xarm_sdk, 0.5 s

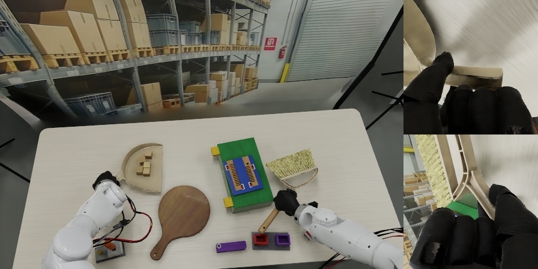R 448 -301 110, 28 -17 -94, -68 -73 -7, 13, tips 19 -125 199, 18 -149 192, -3 -123 128, 10 -123 116, 29 -121 107. L 577 404 64, 38 -42 -82, 42 87 -25, 17, tips 5 133 216, -3 157 202, -14 122 126, 0 125 114, 14 123 106. Camera 61 51 1369, 49 -2 -87, -7 -100 -1
right.set_servo_cartesian([448.1, -301.4, 109.7, -175.6, -18.8, -44.5])
right.set_gripper_position(114)
right.move_thumb(18.8, -124.9, 199.0)
right.move_index(17.6, -148.7, 192.1)
right.move_middle(-3.3, -123.0, 127.8)
right.move_ring(9.8, -123.1, 116.3)
right.move_little(29.3, -120.9, 107.2)
left.set_servo_cartesian([577.2, 404.0, 63.8, -163.2, 30.7, 162.8])
left.set_gripper_position(163)
left.move_thumb(5.3, 132.6, 216.4)
left.move_index(-2.5, 157.1, 202.0)
left.move_middle(-13.9, 122.4, 125.7)
left.move_ring(-0.3, 125.0, 114.2)
left.move_little(14.2, 123.2, 105.6)

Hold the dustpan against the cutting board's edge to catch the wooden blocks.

right.set_servo_cartesian([456.6, -376.7, 85.0, -178.4, -17.3, -48.4])
right.set_gripper_position(0)
right.move_index(17.5, -149.2, 192.4)
left.set_servo_cartesian([588.5, 381.8, 60.5, -163.3, 31.4, 167.4])
left.set_gripper_position(0)
left.move_thumb(5.4, 132.6, 216.3)
left.move_index(-2.6, 157.3, 202.1)
